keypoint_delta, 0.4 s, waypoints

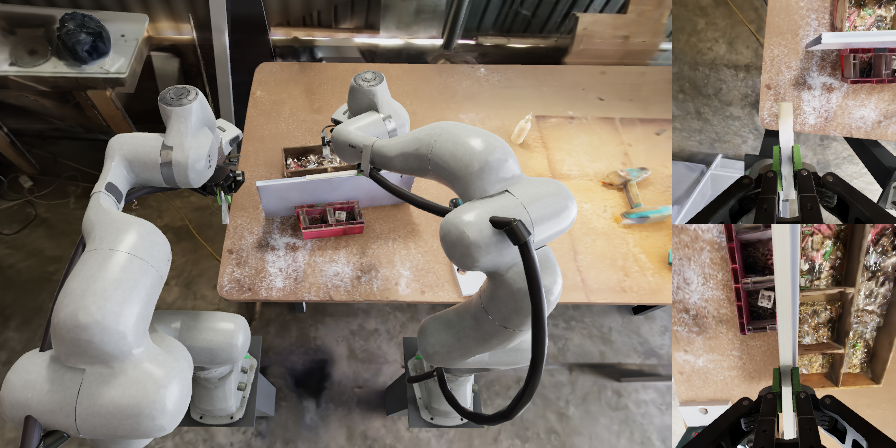R 88 1002 703, 1 100 -1, -15 1 99, 13. L -264 884 533, 0 100 0, 99 0 15, 13. Camera 1229, 1 89 46, 100 -2 0

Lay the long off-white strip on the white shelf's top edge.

R498509504497500515501499490 L500500500487500498513500502
